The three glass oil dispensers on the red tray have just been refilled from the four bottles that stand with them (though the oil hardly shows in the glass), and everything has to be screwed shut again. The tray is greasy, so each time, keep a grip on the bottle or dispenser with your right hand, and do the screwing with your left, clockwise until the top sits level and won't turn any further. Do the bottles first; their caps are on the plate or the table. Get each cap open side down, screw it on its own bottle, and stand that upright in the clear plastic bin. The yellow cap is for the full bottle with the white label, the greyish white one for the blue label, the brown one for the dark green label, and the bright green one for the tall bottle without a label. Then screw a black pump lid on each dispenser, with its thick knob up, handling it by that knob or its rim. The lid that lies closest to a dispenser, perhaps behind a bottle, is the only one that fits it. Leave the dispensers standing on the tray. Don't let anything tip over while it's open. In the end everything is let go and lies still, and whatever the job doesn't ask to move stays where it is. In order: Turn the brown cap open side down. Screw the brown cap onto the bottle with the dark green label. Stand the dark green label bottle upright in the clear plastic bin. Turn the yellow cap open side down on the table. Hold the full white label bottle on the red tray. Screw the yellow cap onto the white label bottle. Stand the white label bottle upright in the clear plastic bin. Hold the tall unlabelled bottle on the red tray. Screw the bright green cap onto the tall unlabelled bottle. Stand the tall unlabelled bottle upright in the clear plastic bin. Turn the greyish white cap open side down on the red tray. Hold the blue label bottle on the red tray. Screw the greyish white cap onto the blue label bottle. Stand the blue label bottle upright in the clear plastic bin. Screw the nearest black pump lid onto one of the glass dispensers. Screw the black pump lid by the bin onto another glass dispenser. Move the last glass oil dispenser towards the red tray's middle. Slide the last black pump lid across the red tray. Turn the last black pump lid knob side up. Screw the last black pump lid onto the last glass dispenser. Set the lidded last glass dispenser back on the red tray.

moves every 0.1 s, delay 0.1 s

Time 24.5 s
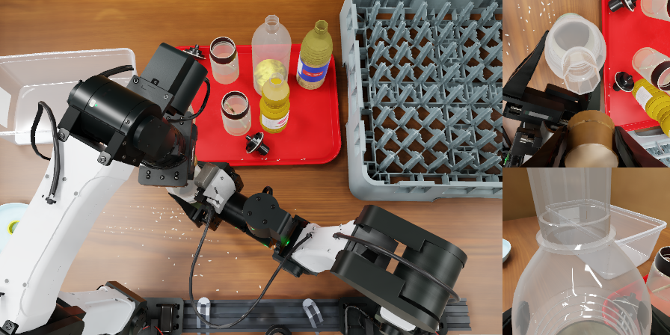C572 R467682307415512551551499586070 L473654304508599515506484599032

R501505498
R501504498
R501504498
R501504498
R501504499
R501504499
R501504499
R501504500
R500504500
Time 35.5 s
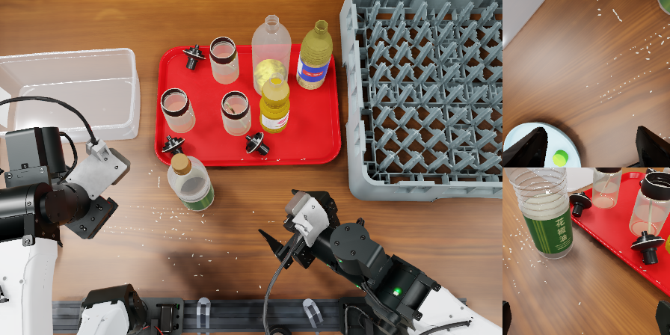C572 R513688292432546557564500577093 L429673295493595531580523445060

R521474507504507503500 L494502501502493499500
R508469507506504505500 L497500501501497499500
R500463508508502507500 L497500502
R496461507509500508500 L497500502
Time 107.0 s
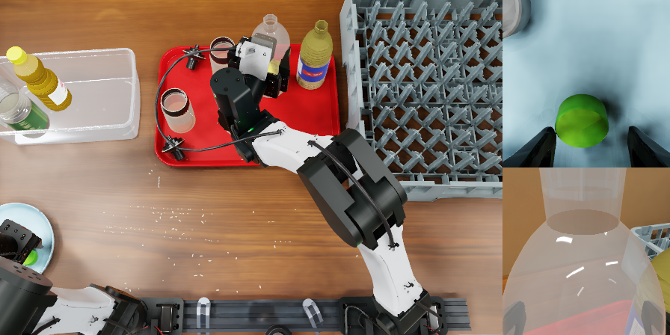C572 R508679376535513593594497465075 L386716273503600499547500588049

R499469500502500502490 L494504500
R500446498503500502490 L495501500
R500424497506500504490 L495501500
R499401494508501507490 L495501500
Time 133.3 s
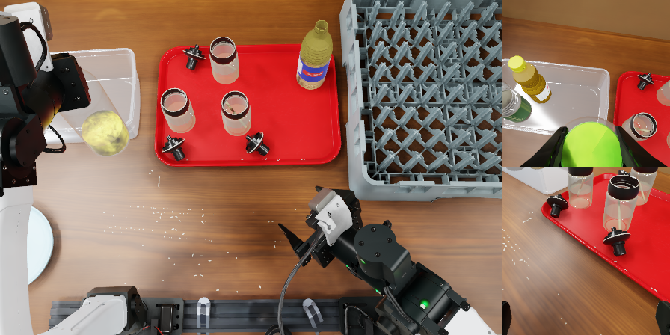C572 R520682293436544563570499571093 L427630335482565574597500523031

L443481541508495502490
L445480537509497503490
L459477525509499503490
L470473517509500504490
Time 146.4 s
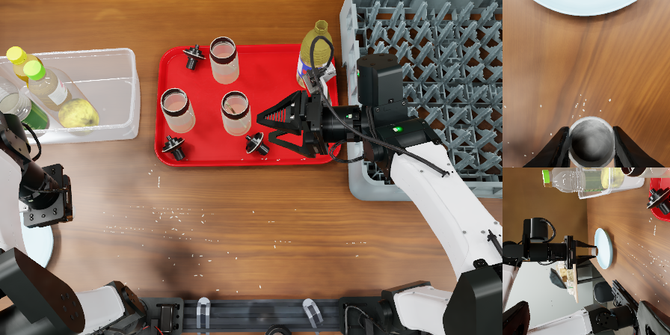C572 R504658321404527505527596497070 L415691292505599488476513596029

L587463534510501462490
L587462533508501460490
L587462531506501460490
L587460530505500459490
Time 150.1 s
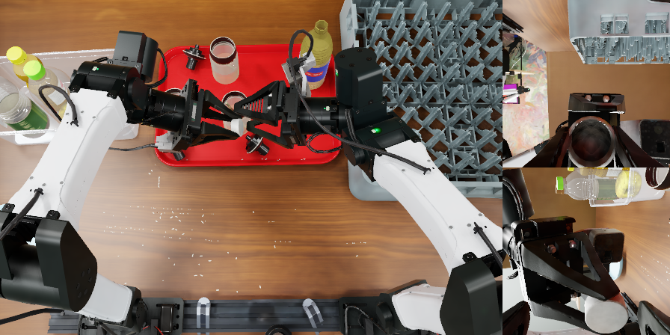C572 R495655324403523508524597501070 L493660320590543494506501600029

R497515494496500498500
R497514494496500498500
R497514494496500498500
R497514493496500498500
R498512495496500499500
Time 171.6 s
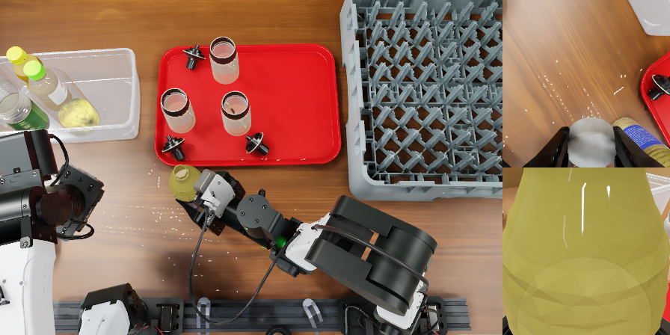C572 R467696306416524549551499586063 L428673294492594533549475584029

R501503499 L536477504496472485490
R501503499 L551473509492470484490
R501503499 L559472512489468484490
R501503499 L565481514486471488490
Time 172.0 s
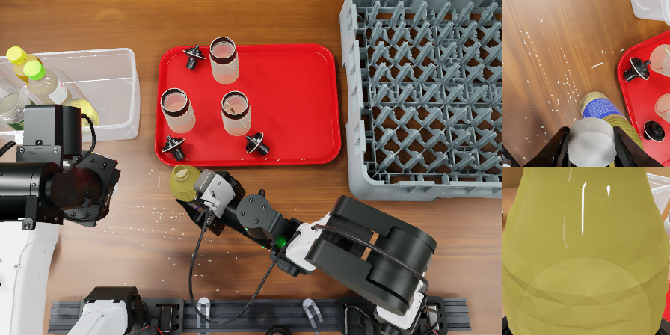C572 R467696306416524549551499586063 L442664297501597525528476593029

R501503499 L566490515484473492490
R501503499 L560503511484481498490
R501503499 L553510507485487501490
R501503499 L537512501489493502490
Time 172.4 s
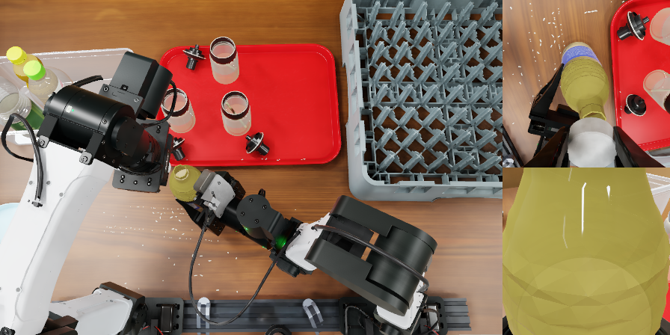C572 R467696306416524549551499586063 L464661303504599510510490599029

R501503499 L525511498492497503490
R501503499 L512506495495498502490
R501503499 L506503494497499502490
R501503499 L502502494
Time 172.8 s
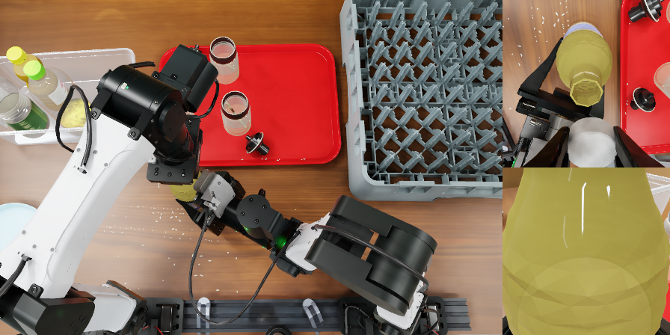C572 R467696306416524549551499586063 L472663305502600503507496600029

R501503499 L502502494
R501503499 L501502494
R501503499 L501502494
R501503499 L501502496
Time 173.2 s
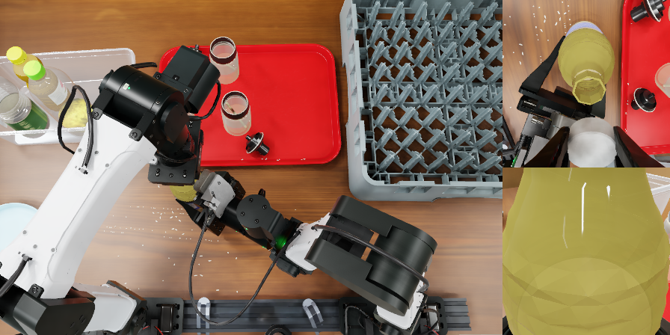C572 R467696306416524549551499586063 L473663304502600503506497600029

R501503499 L500502498
R501503499 L500502498
R501503499
R501503499
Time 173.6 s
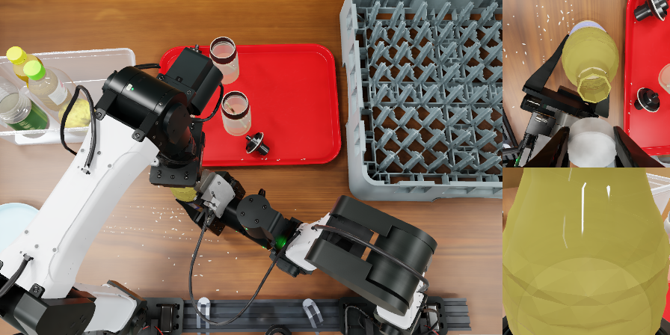C572 R467696306416524549551499586063 L473664303501600502506498600029

R501503499
R501503499
R501503499
R501503499
R501503499
R501503499
R501503499
R501503499 L498502500
R501503499 L496502500499499500490
R501503499 L492505501498497501490
R501503499 L488507501497495501490
R501503499 L486510502497494501490
R501503499 L484511503497493501490
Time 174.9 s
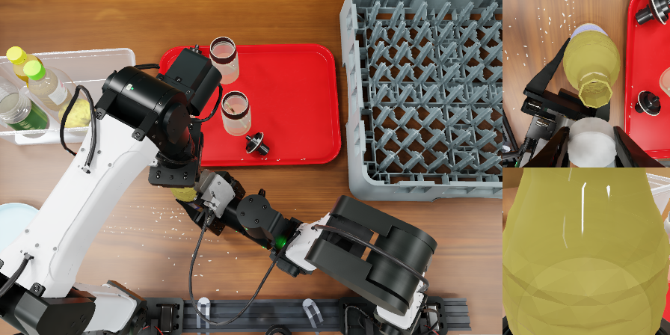C572 R467696306416524549551499586063 L472664303500600501505499600029

R501503499 L489509503498495500490
R501503499 L492507503499496500490
R501503499 L496505503
R501503499 L497504503
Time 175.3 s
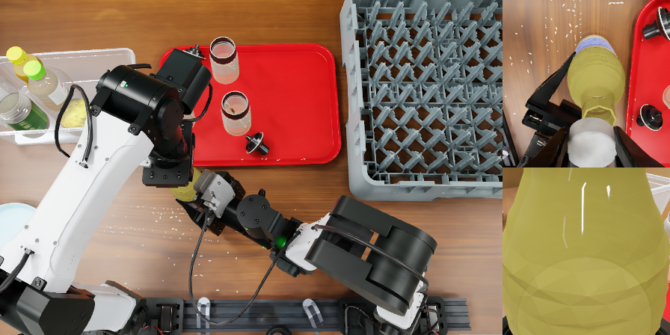C572 R467696306416524549551499586063 L469666303499600498501502600029

R501503499 L497503503
R501503499 L497503503
R501503499 L497502503
R501503499 L497502503
R501503499 L498501502
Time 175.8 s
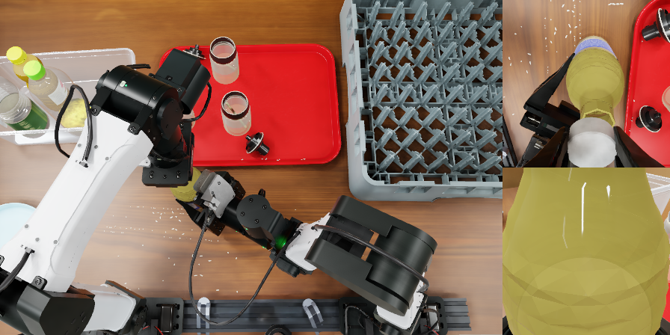C572 R467696306416524549551499586063 L468667304499600498500502600029

R501503499
R501503499
R501503499
R501503499
R501503499
R501503499
R501503499 L501502500501500499508
R501503499 L501504500
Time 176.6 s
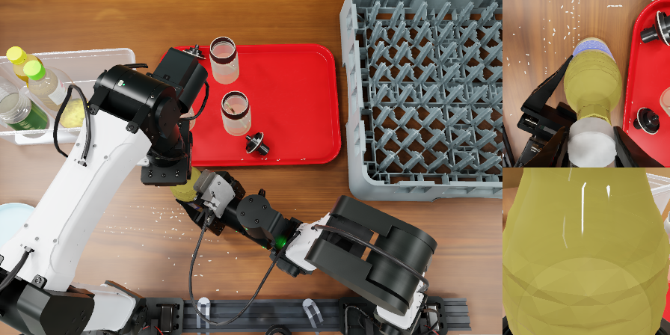C572 R467696306416524549551499586063 L468667304499600498499502600029

R501503499 L500508499
R501503499 L500510498
R501503499 L500509498500502499500
R501503499 L500508497500503499500
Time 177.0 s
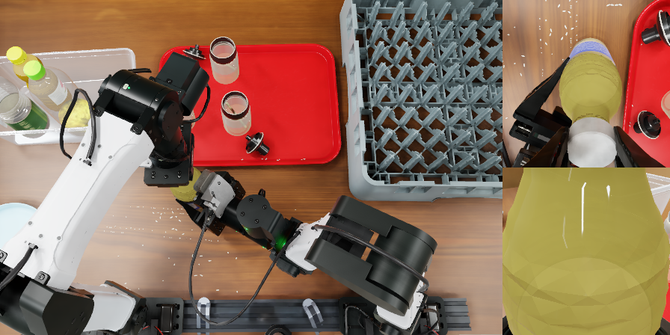C572 R467696306416524549551499586063 L468671305499600499499501600030

R501503499 L499509497499516500500
R501503499 L499509498498528501500
R501503499 L499509498497546502500
R501503499 L498509499497560502500
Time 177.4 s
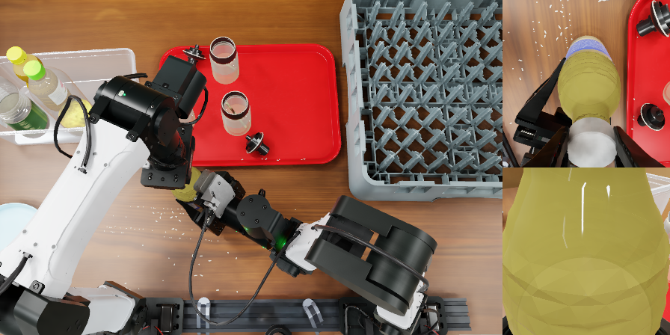C572 R467696306416524549551499586063 L468671304501600501513499599030

R501503499 L498509499497569502500
R501503499 L498509500497575503500
R501503499 L499508499498577503500
R501503499 L498506500498578502500
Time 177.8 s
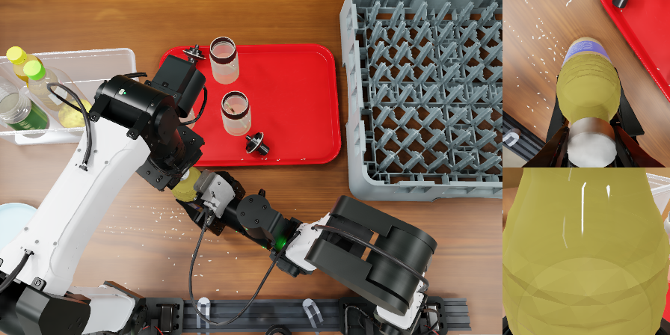C572 R467696306416524549551499586063 L467671305501600501568499573030

R501503499 L498504500499578502500
R501503499 L498504500499578502500
R501503499 L499504501499578502500
R501503499 L499504501499578503500
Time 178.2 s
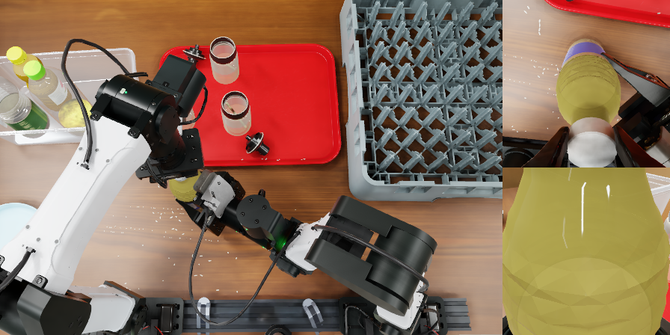C572 R467696306416524549551499586063 L467672306502600500600498509030

R501503499 L499504501499579503500
R501503500 L499504501499580503500
R501503500 L500503501499581503500
R501503500 L500503501499581503500
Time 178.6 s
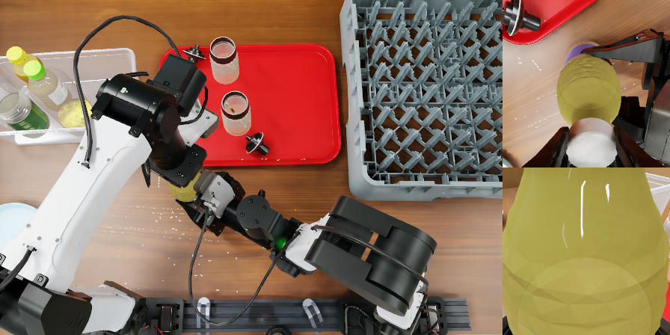C572 R467696306416524549551499586063 L467672306502600500581498442030

R501503500 L500503501500582503508
R501503500 L499503502500584503500
R501503500 L499502501501584504500
R501503500 L498502501501584504500
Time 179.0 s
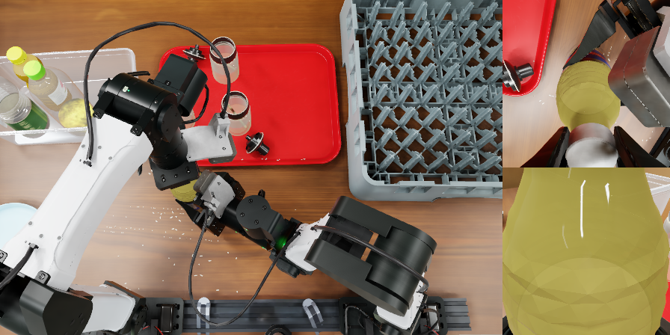C572 R467696306417524550551499586063 L468672307504600499522498403031

R501503500 L498501501502581504500
R501503500 L498501502502578504500
R501503500 L498501502502564504500
R501503500 L497500503502551503500
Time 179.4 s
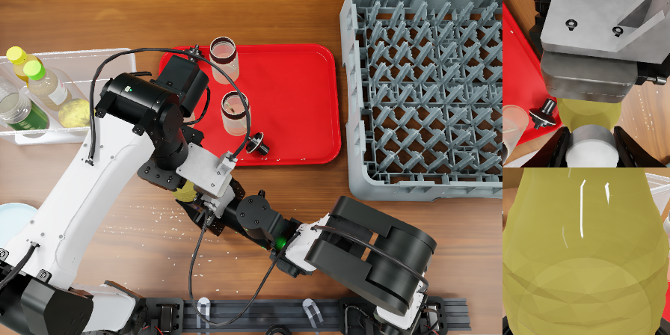C572 R467696306417524550551499586063 L469673306503600497454499411030

R501503500 L498500504502534503500
R501503500 L499500504502522503500
R501503500 L499500503502515503500
R501503500 L499500503502510503500
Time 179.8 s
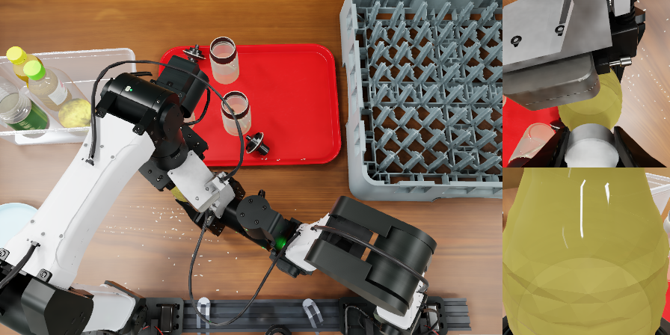C572 R467696306417524550551499586063 L469673306502600497430499429030

R501503500 L499500503502507503500
R501503500 L499500503502506503500
R501503500 L499500503502505502500
R501503500 L499500503501503502500
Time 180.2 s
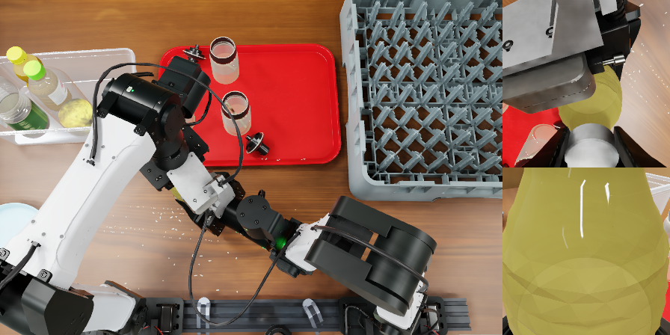C572 R467696306417524550551499586063 L469673306501600497426499433030

R501503500 L499500503
R501503500 L499500503
R501503500 L499500503
R501503500 L500500503
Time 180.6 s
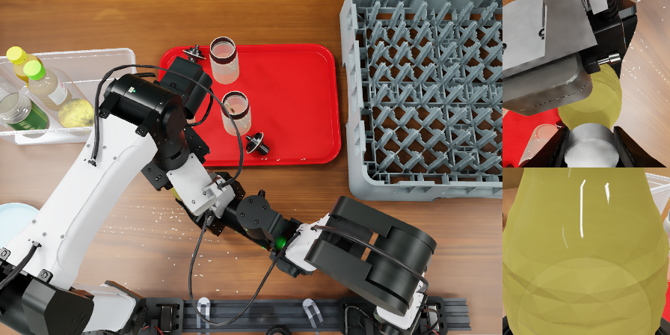C572 R467696306417524550551499586063 L469673306500600498424498435030

R501503500 L501500502
R501503500 L501500502
R501503500 L501500502
R501503500 L501500502
R501503500 L501500502
R501503500 L501500502
R501503500500499500531 L501500502501499499530
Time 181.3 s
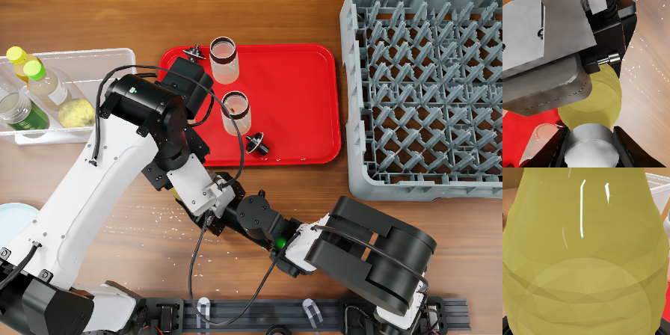C572 R467696306417524550551499586063 L469673306499600498423498436030

R501503500500499500531 L501500502500499499530
R501502501500500500526 L502498498499499498516
R493475508505502507500 L503497495499498497500
R491468511506502509500 L504497497499498497500
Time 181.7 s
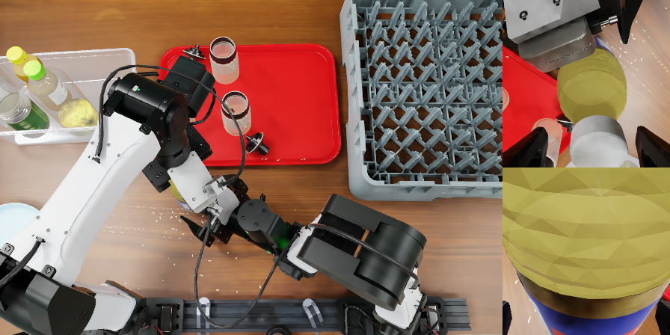C572 R470705303418534546549500587093 L468674308497600500423497436060

R492470510506502508500 L504497497499498497500
R492473509505502507500 L504497497499499497500
R495479508504502505500 L504497496499497496500
R498488505502502503500 L505497496499496496500
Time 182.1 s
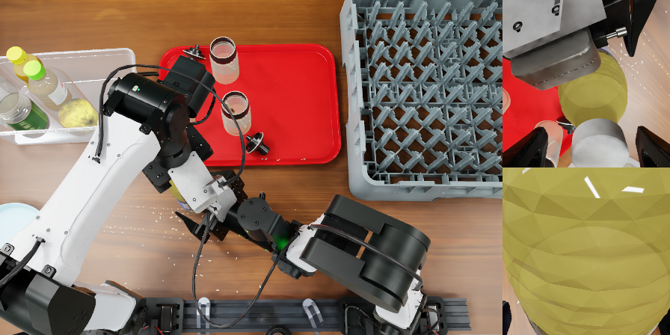C572 R468699304416528547549500587093 L469674308498600499423498436060

R507494500 L506496494499487492500
R513495495 L507495491499480488500
R523491484500497500500 L506493488499465480500
R533493474499493498500 L505494485499454474500
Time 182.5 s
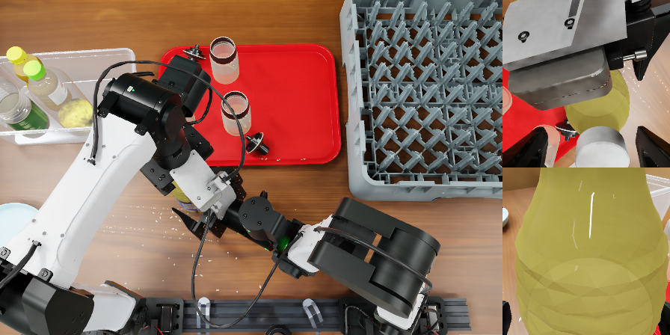C572 R468694304415523548549499587093 L470673307507600498432503426060

R542493474498487496500 L502496485498444470500
R547494477498483493500 L501497486496439468500
R553499500497485489485 L498499487495436467500
R553502515497486486485 L495501488495434466500
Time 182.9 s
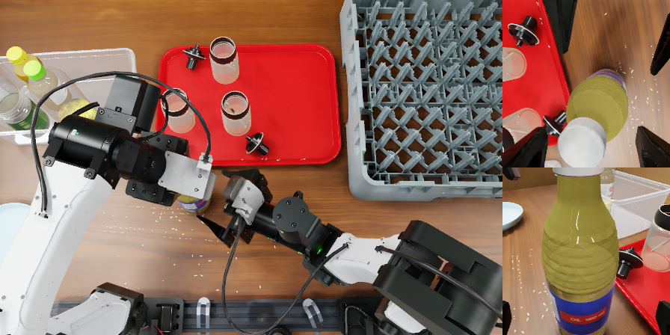C572 R482688301413527542544499590090 L468670305533593516485522404060

R551510537494490483492 L491502490496434466500
R543507553494492483500 L488504493496433466500
R531508561491494484500 L485504497498437467500
R524520560487495483500 L482505499500439469500
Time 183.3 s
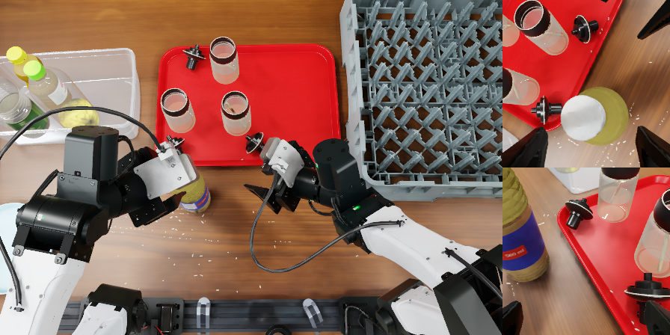C572 R502692317422551538545502589079 L465668303544576548553521418060

R515532542484494485500 L486504499501451474500
R510535529484495488500 L492504499502461478500
R503528511487495493500 L498504498502476484500
R500522502490496497500 L501507498500486490500
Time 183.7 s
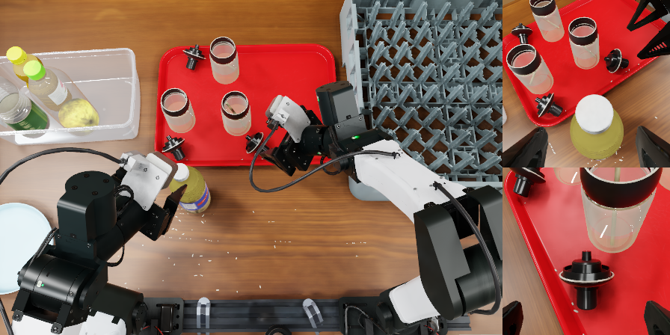C572 R508699332433569526545510589079 L464665301539560570586505449060

R499515497493497499500 L499508500500491496500
R499512496494498500500 L498508501500494499500
R500511496495498500500 L495509502499495501500
R500512495495498500500 L495508502500496501500
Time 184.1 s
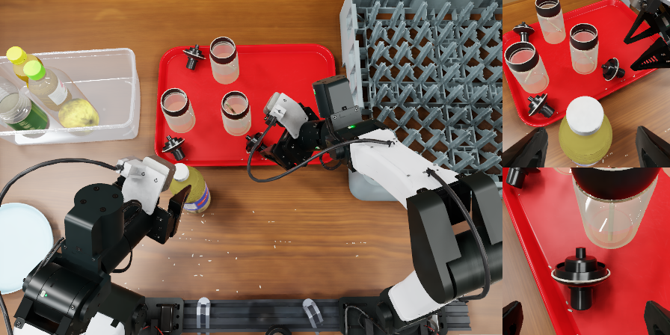C572 R508701334434572523544512589079 L465666301538557573589499455060

R500512495495498500500 L496508502500497502500
R500512495494498500500 L496508502500497502500
R500509496495499501500 L497506501
R499504498 L498503501
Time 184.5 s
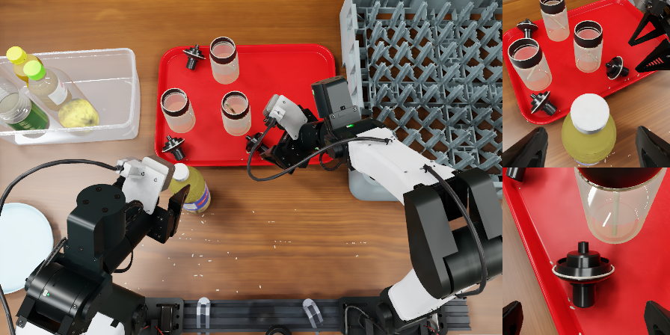C572 R508703333434573520543514589079 L464667301536557574590499457060

hold
hold
hold
hold
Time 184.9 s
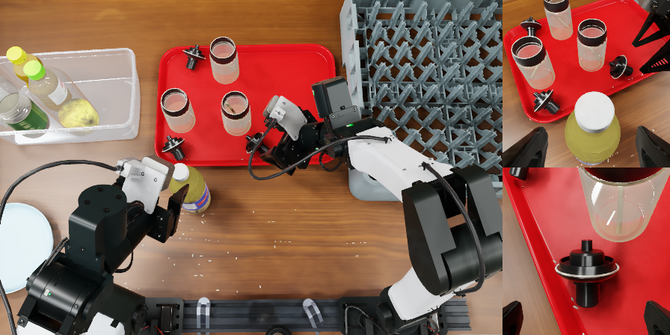C572 R508703332433572518542516589079 L464667301534558574591500458060

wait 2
L501503501
L501506502499499500500
L504511506
L507515510497500501500
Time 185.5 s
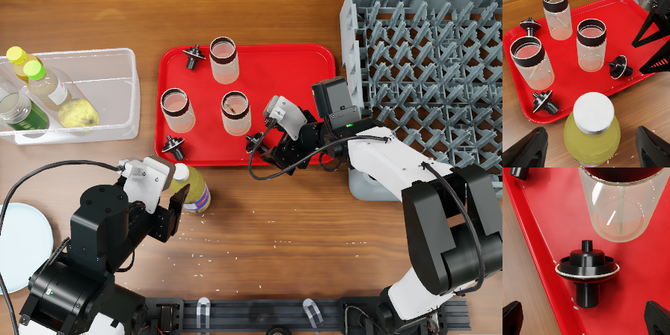C572 R508703332433572518542516589079 L464668302535557575591500458060

L509517513497500501500
L509517514
L506511511499500500500
L503507508
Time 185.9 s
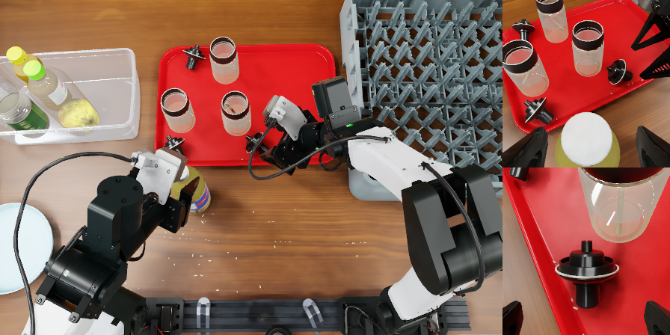C572 R508703332433572518542516589079 L468672306536557574590500457060

L501504503
L500503502
L500502501
L500502501
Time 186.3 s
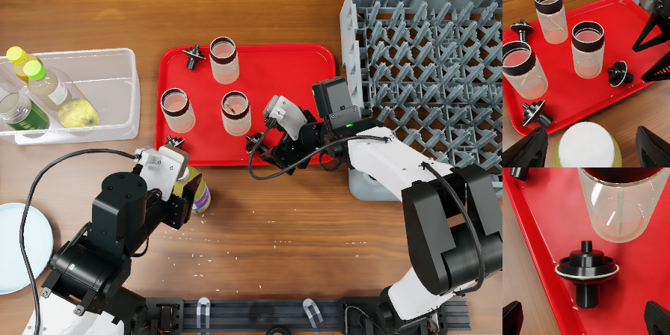C572 R508703332433572518542516589079 L468673307536557574590500457060

L500502501
L500502501
hold
hold
hold
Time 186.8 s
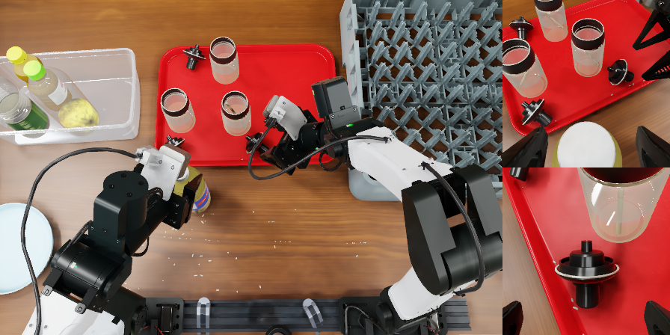C572 R508703332433572518542516589079 L468673308535558574590500457060

hold
L500499500500500500460
L500499500501500500460
L500499500501500500461
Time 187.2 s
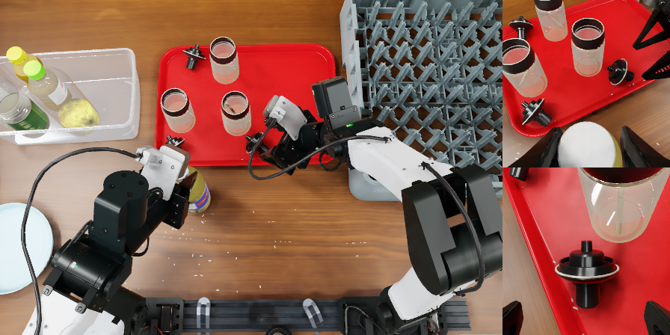C572 R508703332433572518542516589079 L468673308535558574590500457035

L500499500500500500471
L500499500500500500472
L500499500500500500472
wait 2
L502492500501501500490
L503485501502502499490
L502468504502503499490
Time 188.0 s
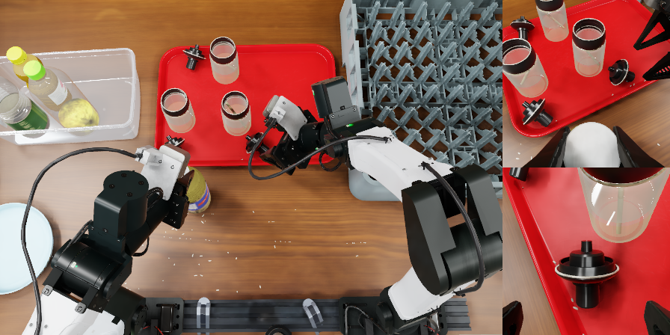C572 R508703332433572518542516589079 L468673308535558574590500457029

L501452507503504499490
L492432517506502498490
L483417526509500497490
L471408533511495497490
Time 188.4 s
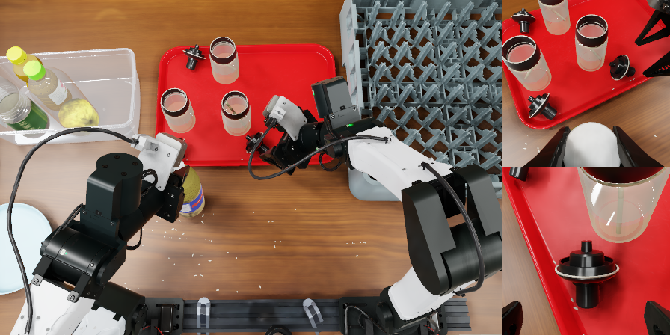C572 R508703332433572518542516589079 L466666309532564569591499459029

L466410535511493498490
L457419537508488499490
L452426538506484500490
L450438545505478501490
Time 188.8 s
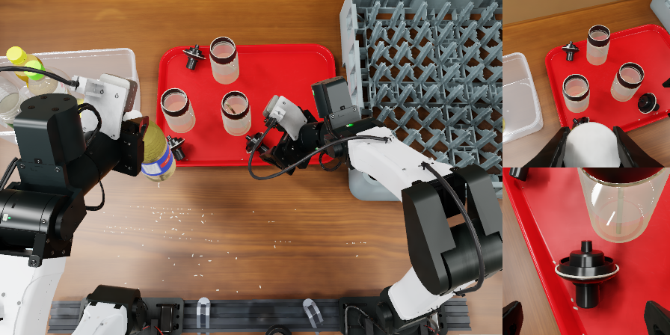C572 R508703332433572518542516589079 L452644322522563575596498474029

L450447550506474501490
L455459558506475501490
L460467562506476500490
L460472564506481500490
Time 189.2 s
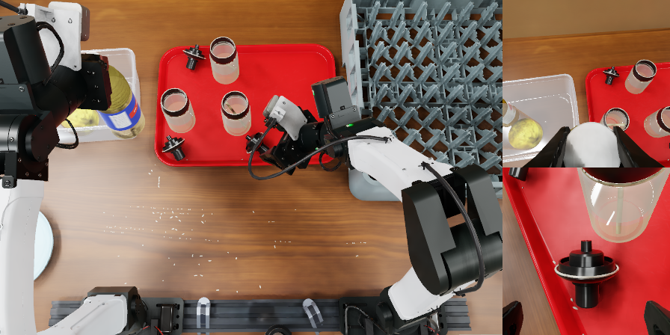C572 R508703332433572518542516589079 L439634340504564577600500495029

L457472564508484500490
L451472554509487501490
L449472545509489502490
L457473530508491502490
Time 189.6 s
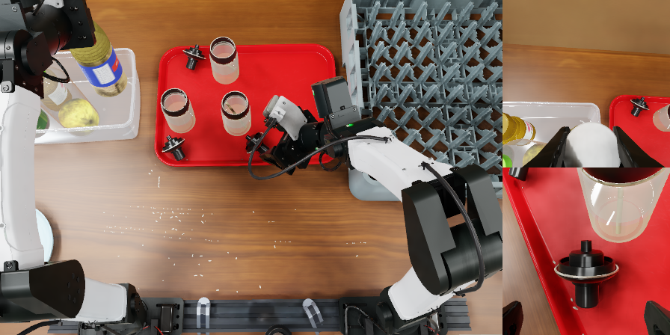C572 R508703332433572518542516589079 L427634361492565576599499511029

L468474519508494502490
L482475507507497501490
L490475502507498501490
L494475500507499502490
